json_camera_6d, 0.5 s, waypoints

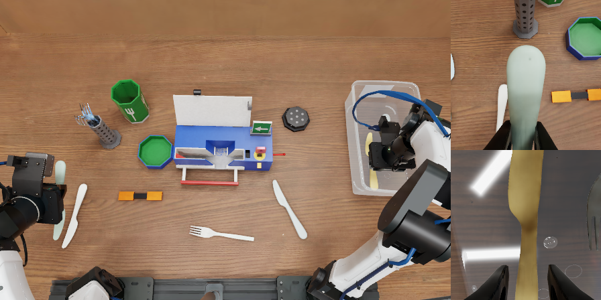R 410 41 861, 0 35 94, 100 3 -2, 30. L -350 82 666, 6 -25 97, 100 8 -4, 17. Camera 861, -1 -35 -94
{"right": {"position": [0.410, 0.041, 0.861], "rotation": [0.032, -0.938, 0.346, 0.999, 0.028, -0.016], "gripper": 0.030}, "left": {"position": [-0.350, 0.082, 0.666], "rotation": [0.063, -0.966, -0.250, 0.996, 0.075, -0.042], "gripper": 0.017}}

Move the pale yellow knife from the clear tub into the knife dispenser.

{"right": {"position": [0.409, 0.055, 0.881], "rotation": [0.041, -0.931, 0.364, 0.999, 0.036, -0.020], "gripper": 0.030}, "left": {"position": [-0.350, 0.082, 0.666], "rotation": [0.064, -0.966, -0.251, 0.996, 0.076, -0.041], "gripper": 0.010}}
